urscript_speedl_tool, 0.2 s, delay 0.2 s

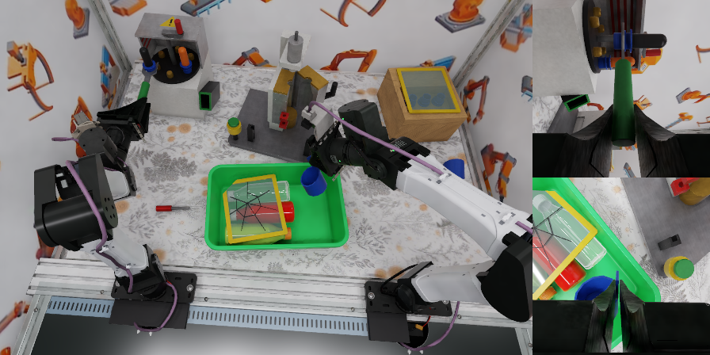R 119 673 409, -58 66 47, 62 -1 78, 3. L -312 650 561, 5 -4 100, 0 -100 -4, 20. Camera 850, 1 88 47, 100 -1 0

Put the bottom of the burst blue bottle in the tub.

speedl(in_tool([-0.060, -0.008, 0.032, 0.02, -0.04, 0.04]), a=5) # right
rq_move(255) # right
speedl(in_tool([0.000, 0.000, 0.000, 0.00, 0.00, 0.00]), a=5) # left
rq_move(245) # left
